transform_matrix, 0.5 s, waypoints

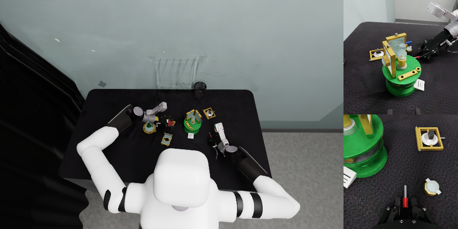R 454 -208 11, 70 29 -65, 39 -92 0, 20. L 501 55 93, 12 -81 -57, -99 -15 0, 43. Camera -100 23 1249, 50 3 -87, 5 -100 0
right matrix: 0.598 0.389 0.701 0.454 0.255 -0.921 0.294 -0.208 0.760 0.003 -0.650 0.011; gripper: 0.020
left matrix: 0.089 -0.988 0.124 0.501 -0.567 -0.152 -0.810 0.055 0.819 0.002 -0.574 0.093; gripper: 0.043

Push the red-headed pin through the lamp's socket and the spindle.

right matrix: 0.598 0.385 0.703 0.454 0.248 -0.923 0.294 -0.207 0.762 -0.002 -0.648 0.011; gripper: 0.000
left gripper: 0.044
